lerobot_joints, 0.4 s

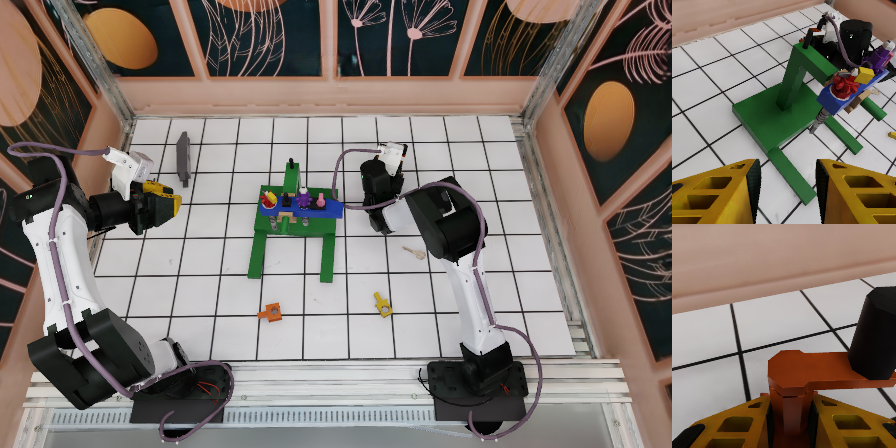R joints 27 136 71 44 41 15, 548 -158 45, 92 -28 -27, -29 -96 -2, 18. L joints 28 74 72 -70 60 53, 281 290 283, 54 -70 -47, -68 -69 25, 29. Camera -167 -5 967, 49 -1 -87, -1 -100 1
{"right_j1.pos": 26.7, "right_j2.pos": 136.1, "right_j3.pos": 71.3, "right_j4.pos": 44.5, "right_j5.pos": 40.8, "right_j6.pos": 14.7, "right_grip.pos": 19, "left_j1.pos": 28.0, "left_j2.pos": 73.8, "left_j3.pos": 71.5, "left_j4.pos": -69.7, "left_j5.pos": 60.4, "left_j6.pos": 53.0, "left_grip.pos": 31}

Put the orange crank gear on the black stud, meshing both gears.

{"right_j1.pos": 27.2, "right_j2.pos": 135.8, "right_j3.pos": 69.9, "right_j4.pos": 43.5, "right_j5.pos": 46.2, "right_j6.pos": 16.4, "right_grip.pos": 0, "left_j1.pos": 28.0, "left_j2.pos": 73.8, "left_j3.pos": 71.5, "left_j4.pos": -69.7, "left_j5.pos": 60.4, "left_j6.pos": 53.0, "left_grip.pos": 31}
